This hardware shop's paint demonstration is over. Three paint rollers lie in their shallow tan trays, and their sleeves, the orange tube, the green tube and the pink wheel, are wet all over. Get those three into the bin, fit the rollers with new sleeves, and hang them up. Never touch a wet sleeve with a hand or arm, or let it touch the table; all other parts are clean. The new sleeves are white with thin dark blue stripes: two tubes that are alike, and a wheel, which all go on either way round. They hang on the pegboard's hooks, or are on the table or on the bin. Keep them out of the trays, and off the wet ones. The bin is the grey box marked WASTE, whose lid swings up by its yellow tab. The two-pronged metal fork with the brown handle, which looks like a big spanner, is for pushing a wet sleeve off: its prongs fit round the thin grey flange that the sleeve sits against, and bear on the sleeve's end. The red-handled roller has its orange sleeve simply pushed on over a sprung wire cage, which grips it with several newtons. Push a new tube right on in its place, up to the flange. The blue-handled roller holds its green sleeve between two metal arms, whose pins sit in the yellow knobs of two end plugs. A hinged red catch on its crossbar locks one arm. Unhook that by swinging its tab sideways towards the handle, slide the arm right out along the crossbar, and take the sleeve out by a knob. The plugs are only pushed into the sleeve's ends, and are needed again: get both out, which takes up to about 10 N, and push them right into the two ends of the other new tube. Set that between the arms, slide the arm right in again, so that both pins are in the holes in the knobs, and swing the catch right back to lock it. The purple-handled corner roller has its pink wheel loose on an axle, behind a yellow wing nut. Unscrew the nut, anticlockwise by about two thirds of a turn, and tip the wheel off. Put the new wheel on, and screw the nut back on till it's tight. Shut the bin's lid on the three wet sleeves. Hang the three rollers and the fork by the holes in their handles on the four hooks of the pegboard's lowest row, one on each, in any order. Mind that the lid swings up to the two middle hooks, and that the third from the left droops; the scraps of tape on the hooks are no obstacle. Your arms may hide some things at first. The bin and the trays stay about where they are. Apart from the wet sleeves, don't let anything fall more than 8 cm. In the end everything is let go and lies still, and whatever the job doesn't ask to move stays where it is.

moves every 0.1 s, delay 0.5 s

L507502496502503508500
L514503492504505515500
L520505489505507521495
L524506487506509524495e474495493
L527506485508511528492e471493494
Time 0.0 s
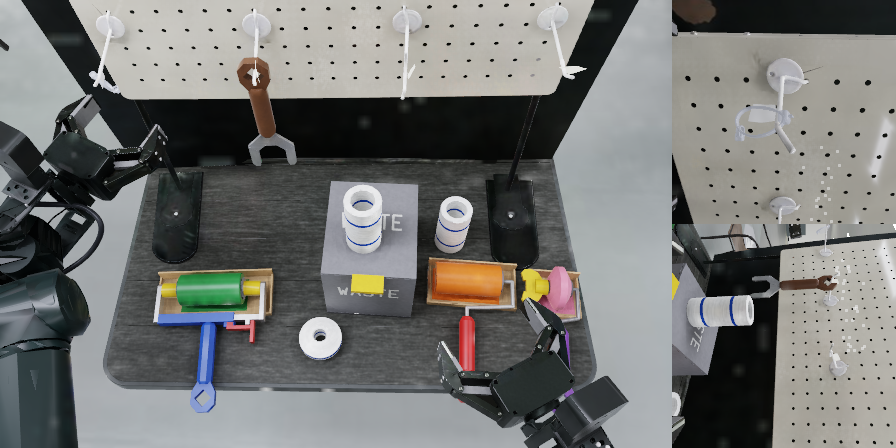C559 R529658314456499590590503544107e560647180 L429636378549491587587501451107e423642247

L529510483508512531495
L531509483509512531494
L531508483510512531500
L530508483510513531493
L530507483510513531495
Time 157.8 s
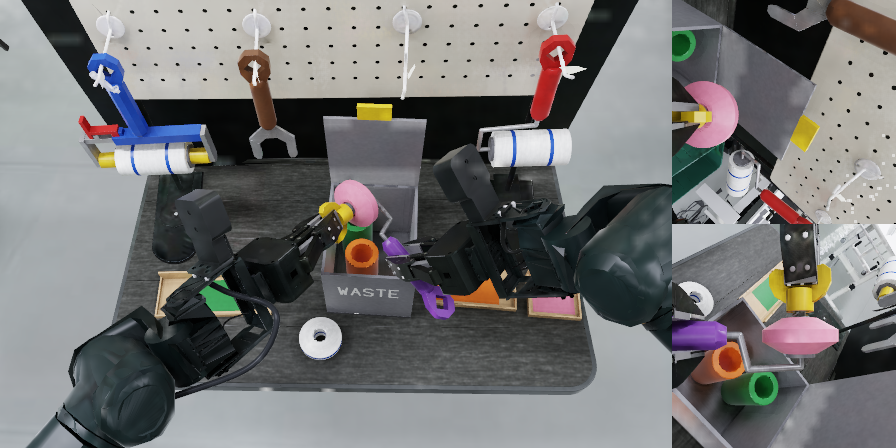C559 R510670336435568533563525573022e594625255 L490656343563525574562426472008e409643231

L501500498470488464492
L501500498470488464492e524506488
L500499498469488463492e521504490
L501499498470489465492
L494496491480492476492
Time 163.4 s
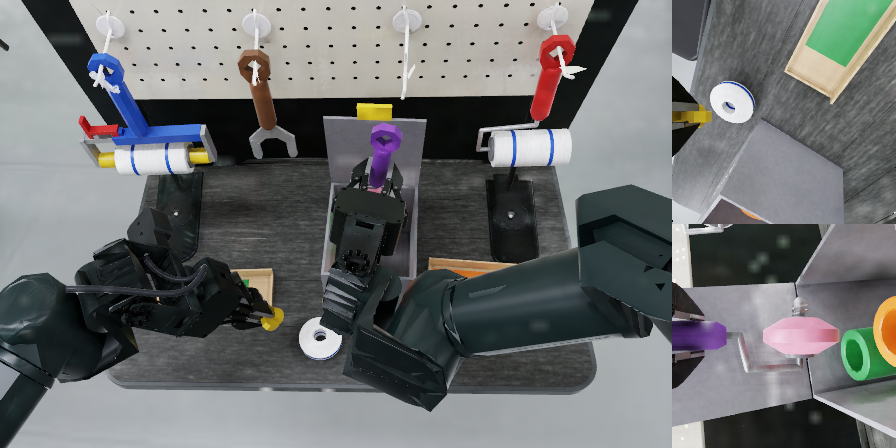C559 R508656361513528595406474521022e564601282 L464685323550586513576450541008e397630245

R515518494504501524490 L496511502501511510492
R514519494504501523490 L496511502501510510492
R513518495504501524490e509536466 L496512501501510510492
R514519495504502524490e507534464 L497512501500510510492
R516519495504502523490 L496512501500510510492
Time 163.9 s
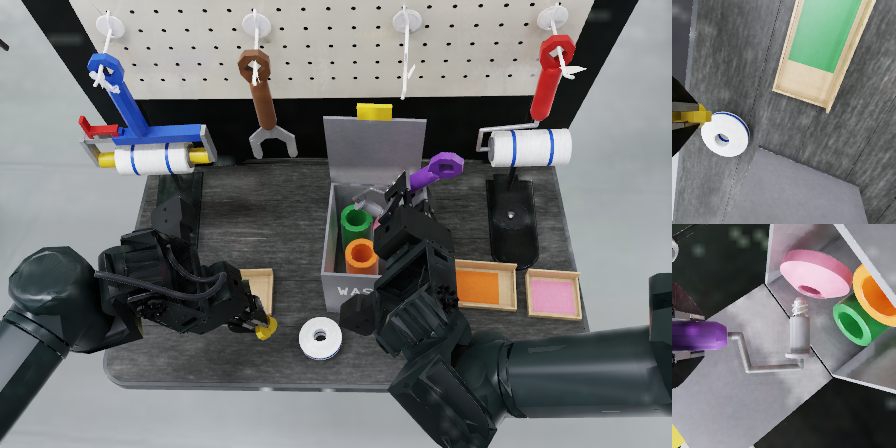C559 R516661359501522598426435515022e575617272 L461691323537593507589462525008e400627252

R512516496503502518490 L496511502500509511492
R511513497501502513490 L496511501500509511492
R506506499501501506490 L497511501500509511492
R504503499 L496512500500508512492
R501496500 L498519500500505509492
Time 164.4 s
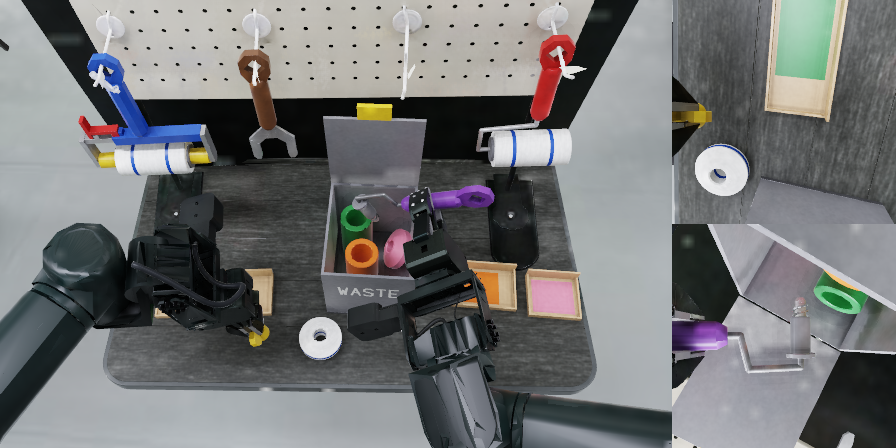C559 R522670358493511599462408507022e580632258 L458697324518598502598481506008e406625260

R498491500 L500527499500503505492
R495482501 L500524498
R494478501 L502517498
R496485501 L502508500
R499494501 L502503500
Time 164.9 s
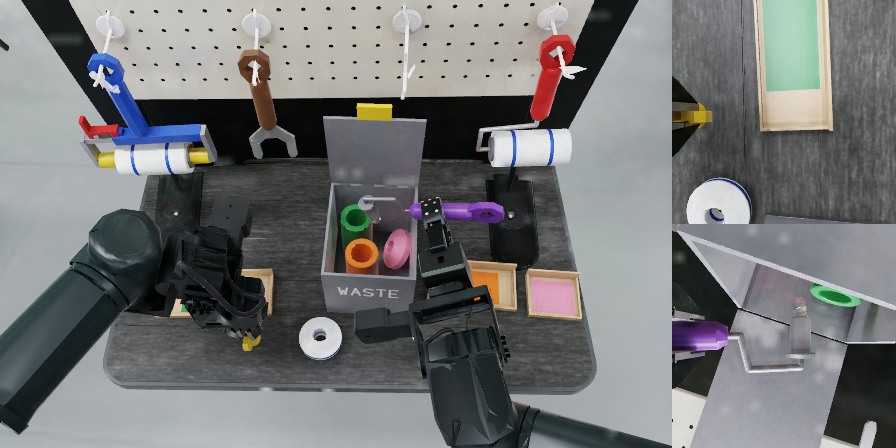C559 R524672357493510599469405507022e580635253 L456704324501600501600499493008e412624265

hold
hold
hold
L501500500500499499524
L501500500500499500524
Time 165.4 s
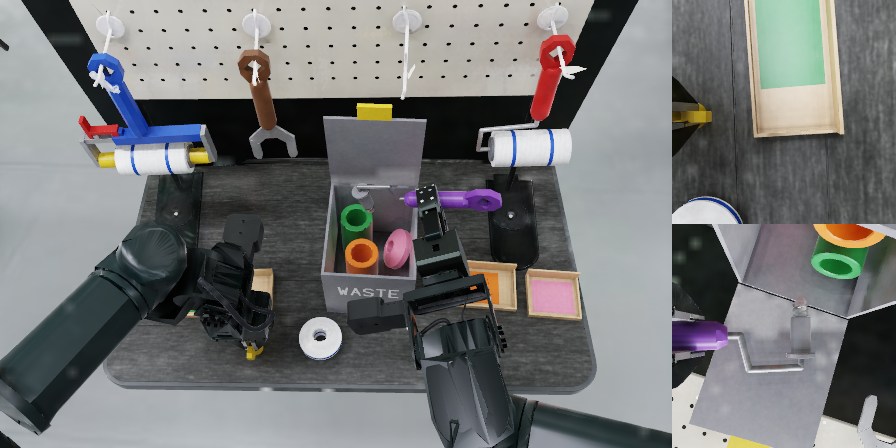C559 R522665358493509599469405507022e581634255 L456711324499600501600501492008e415625266

L500500500500500500520
L500500500500500500506
hold
hold
hold
R500501496499499508490 L500489499
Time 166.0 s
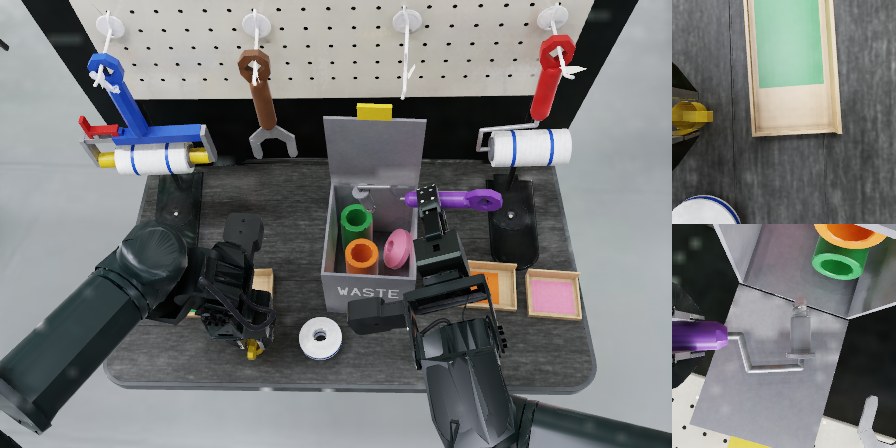C559 R522665358493509599469405507022e581634254 L456711324500600501600500493030e415625266

R501503493499498516490 L500477499
R503505489498498522490 L502466504502501499500
R505507488497499525490 L504460507504501498500
R506507485495499529490 L512457517510504497494
R506508483494498532490 L519458526515505496494
R507506482495498533490 L524458529517506494491
R507506483495499533490 L524459529517506494494
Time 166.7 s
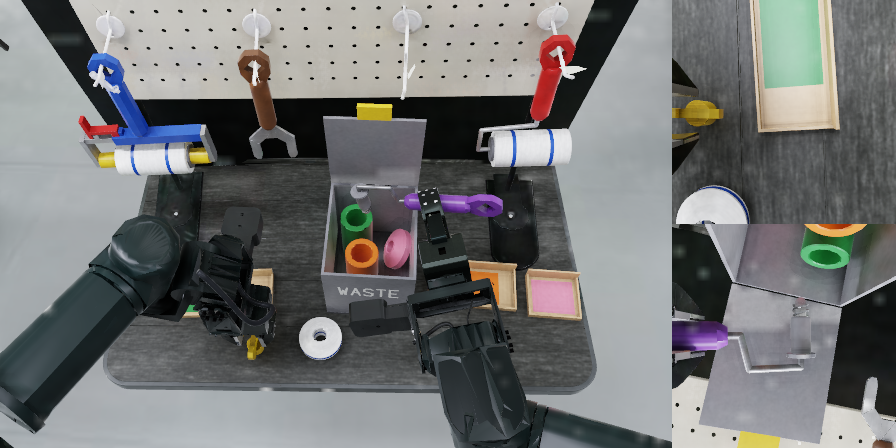C559 R522666355488509599493401508022e585636248 L457701324500600502600500492031e413624266

R507506483496500533490 L523459528517506495492
R507506483498500533490 L523459527516506495494
R507509482498501533490 L523459526516506495492
R508510482497501533490e493510471 L523459526516506495494
R506509481498502533490e487512473 L524460525516506494493
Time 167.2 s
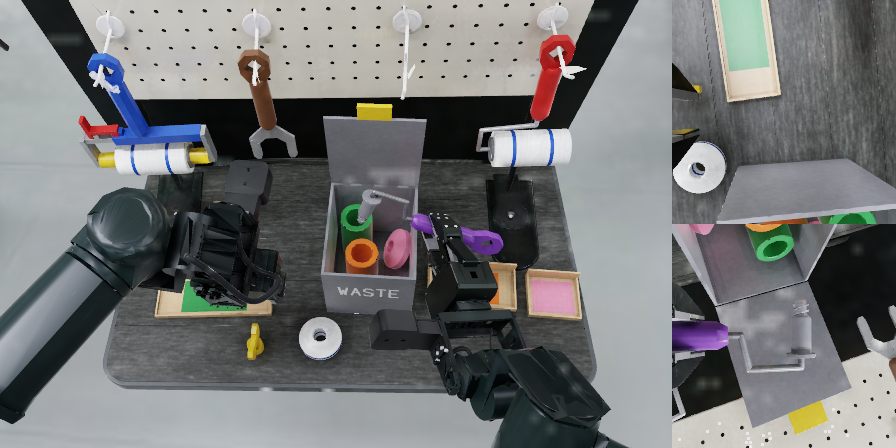C559 R523669347479510597543411518022e590640234 L466683335508597524598496483022e410621266

R508510481498503533490 L523459525516506494495
R507511480498504533490 L523458524515506495495
R507511481498504533490 L523457524515505495500
R505512480497505533490 L524456524516505494493
R506511480496506533490 L524455523516506494500
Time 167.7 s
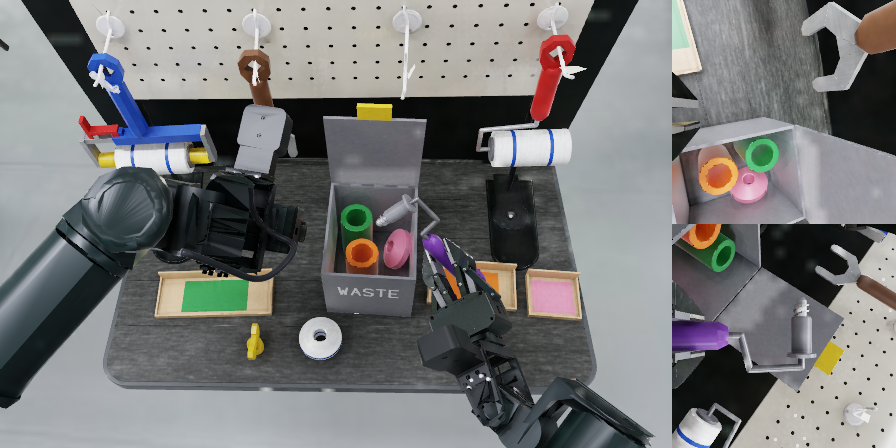C559 R525670338476498597586453520022e589644221 L477663349520585549596494471011e410618268

R505511478496507532490 L525456523516506494500
R506511478497508531490 L526457525517506494500
R504511480497507528490 L525468523515506495500
R503510483498506525490 L523477521512505496500
R502508485499505521490 L519489518509503497500
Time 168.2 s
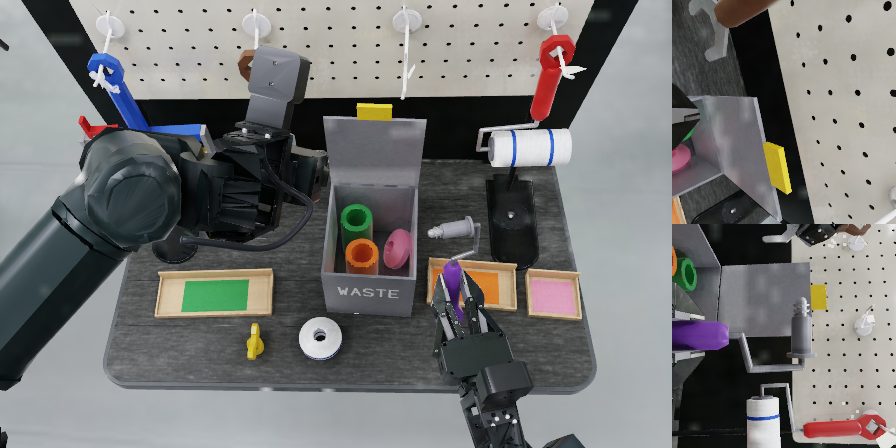C559 R528674328488490599597518513022e578649211 L490640363534563570591495460000e411614272

R501507487499504518490 L517495516508503497500
R501505490500503515490 L514502514506502498500
R500504491500502513490e497500501 L512506513504501499500
R500504494500501507490e502500503 L508504507
R498501498 L503502502
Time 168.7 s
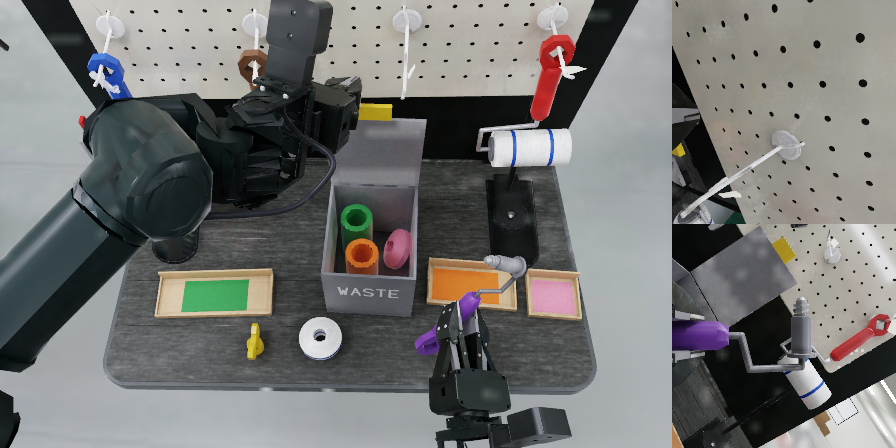C559 R530677320502492600581558503022e568652205 L500626374544544579588498452000e415612274

hold
hold
hold
L500512498
L500524495
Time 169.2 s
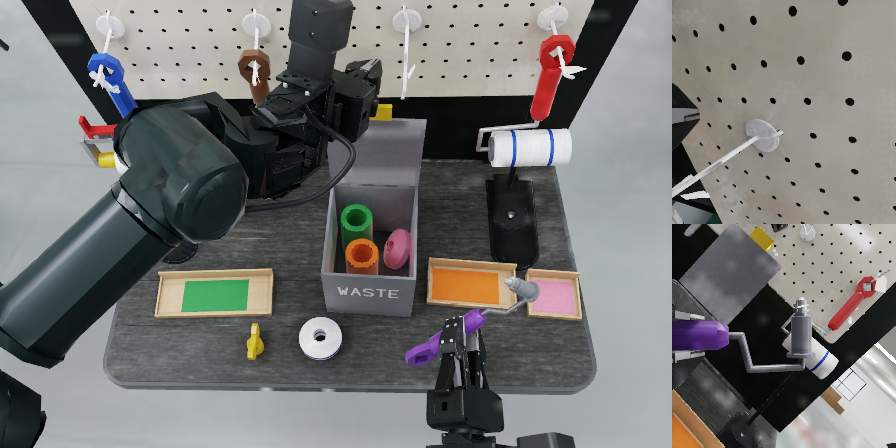C559 R530679317506492600570571501022e565652203 L504627379546538580587500450000e419613275

L498526480
L495518469497500501500
L496509470
L496513470498500502500
L495516467497500502500
L496516469497500502500
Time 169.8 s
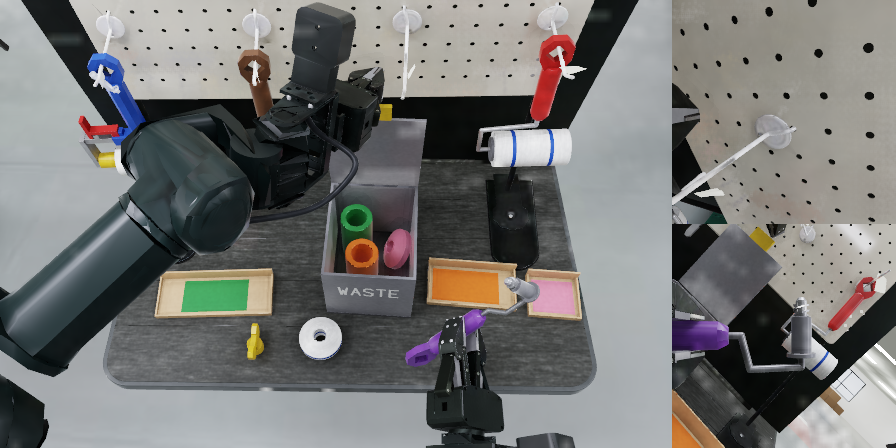C559 R530679317507492599570571501022e565652203 L505633376546537580587500450000e418616273

L496518471e490514483
L496521470498500501500e491515481
L496522472497501501500
L496523475497500502500
L496526475497500502500
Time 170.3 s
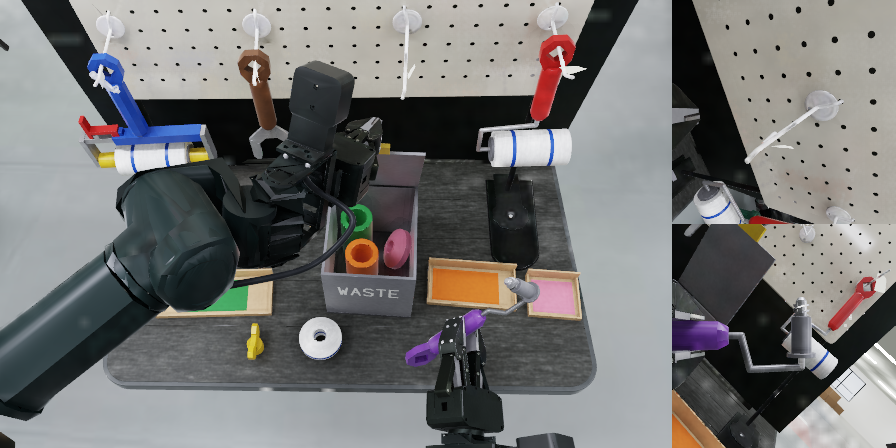C559 R530679317507492599570571501022e565652203 L503638361545541579587500450000e411621267

L497526476
L496528479498500501500
L497532479497500502500
L498531481497500502500
L498530485498500502500
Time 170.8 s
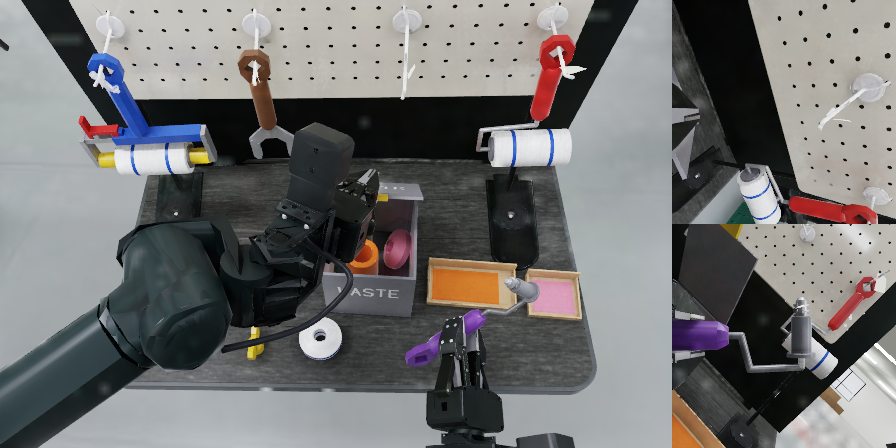C559 R530679317507492599570571501022e565652203 L502649347545544577586500450000e407626259

L497531487498500501500
L497531488497500501500e502511487
L497522492e502508490
L499516495498499501500
L499514498
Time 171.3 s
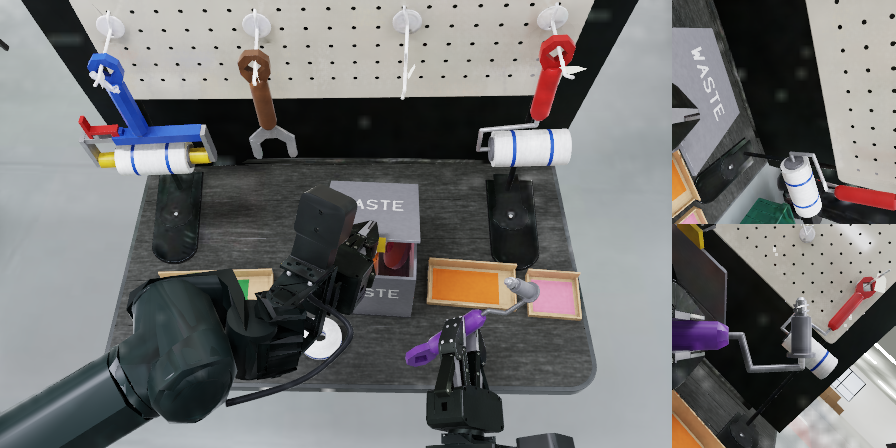C559 R530679317507492599570571501022e565652203 L502661339544547576586500450000e405630253

L500515497
L500513497
L500508497
L500507498498500501500
L500508499
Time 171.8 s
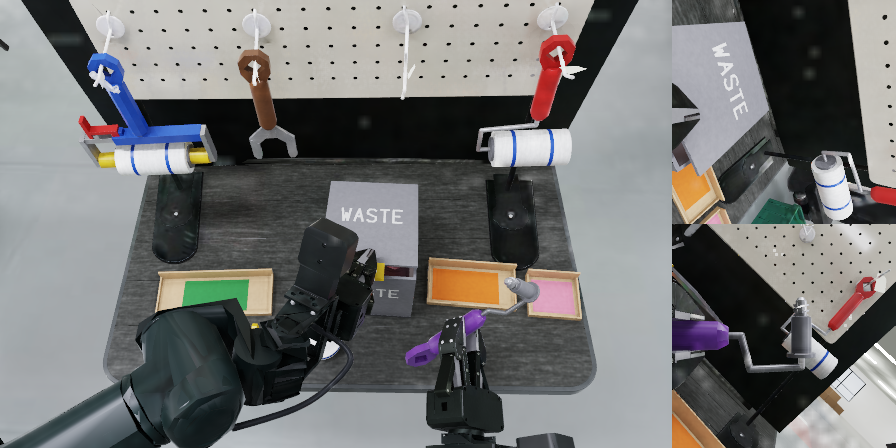C559 R530679317507492599570571501022e565652203 L501671336543550575587500450000e406633249

L500508499
L500508499
L500508498
L500505498
L500502499
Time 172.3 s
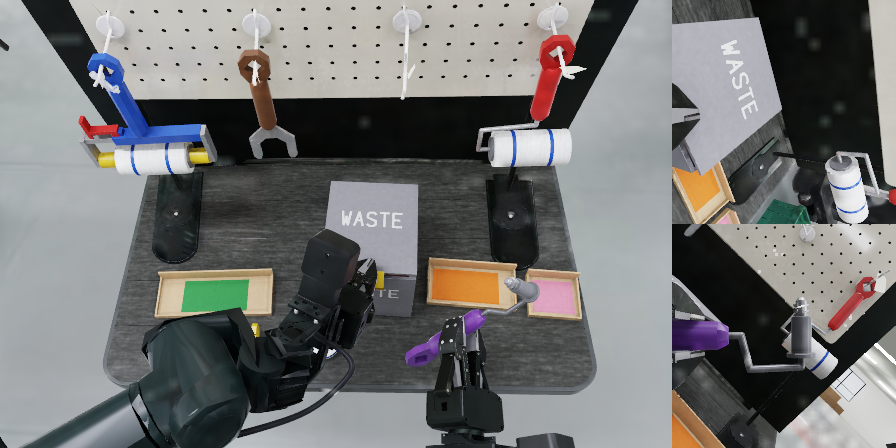C559 R530679317507492599570571501022e565652203 L501675335543551574587500450000e406634249

hold
hold
L495492492
L491483485
L482490482496498502518
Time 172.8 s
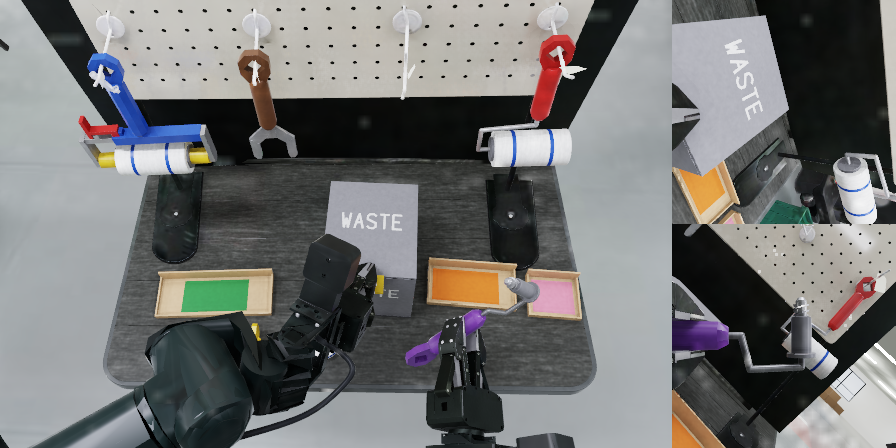C559 R530679317507492599570571501022e565652203 L501678335543551574587500450000e406635248

L477503480492496504518
L477516484491495505540
L479524487490495505529
L481530490490494505540
L481532493490493505529
L484533493489494505539
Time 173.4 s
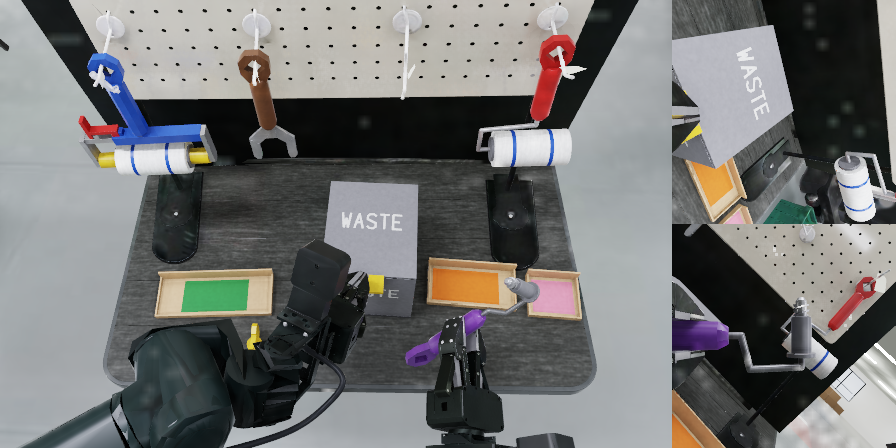C559 R530679317507492599570571501022e565652203 L495675328539557572588499452013e402633246

L484531493489494505526
L485527494491495505515
L486525494492495504500
L488522495493495503500e508507496
L489519495493496503500e508507497
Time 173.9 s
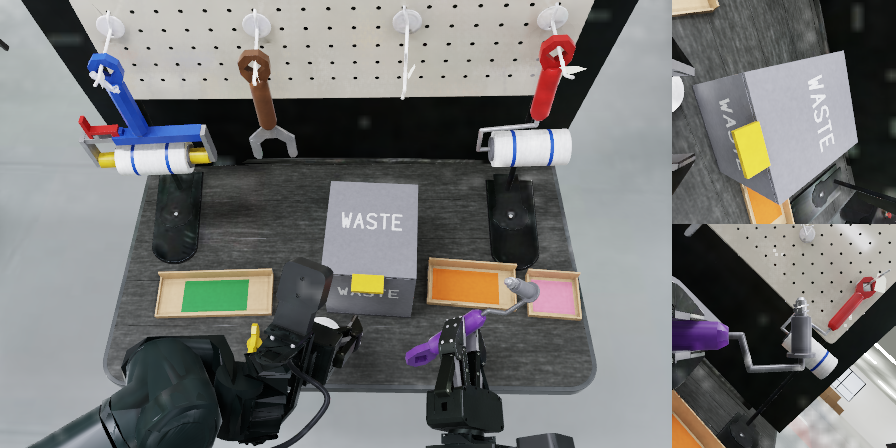C559 R530679317507492599570571501022e565652203 L486691322526574562593499463078e402634244

L494511497496498502500
L498503500
hold
hold
hold
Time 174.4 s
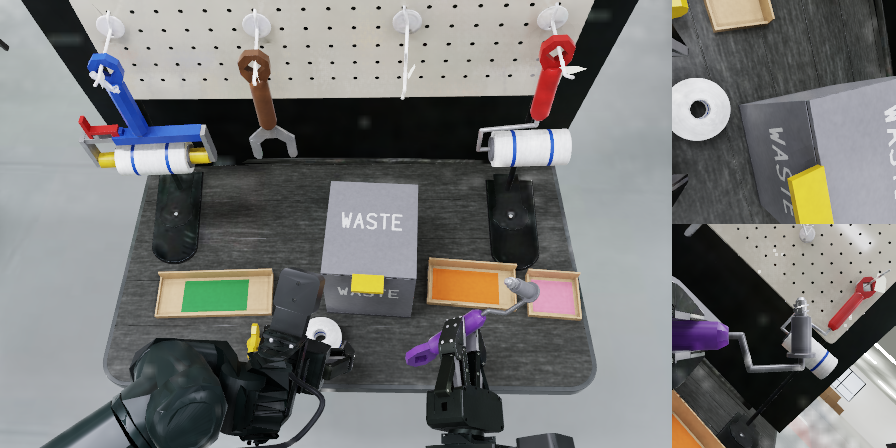C559 R530679317507492599570571501022e565652203 L480702319517583553595500469087e405636243

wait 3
L501512508
L504524516
L505526516
L505522513
L504519512
L504517511
L503510506500500500460
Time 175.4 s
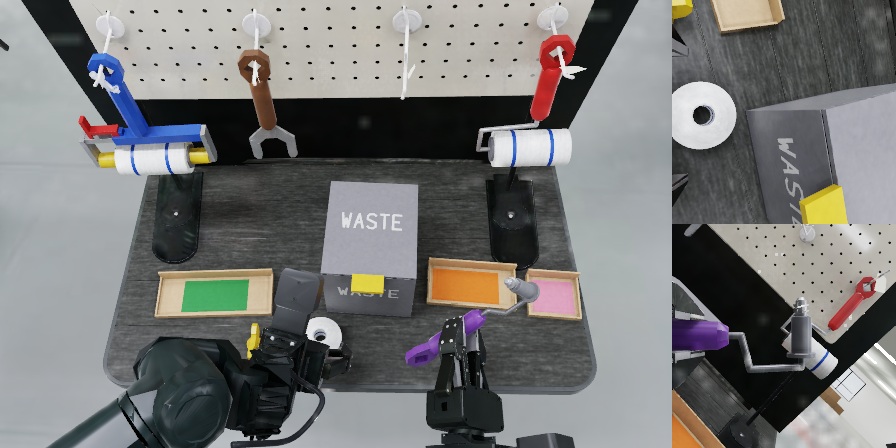C559 R530679317507492599570571501022e565652203 L480707322516583553595500470087e408638244

L502503502500500500460
L501500500500500500460
L501500500500500500460
L500500500500500500460
L500500500500500500460
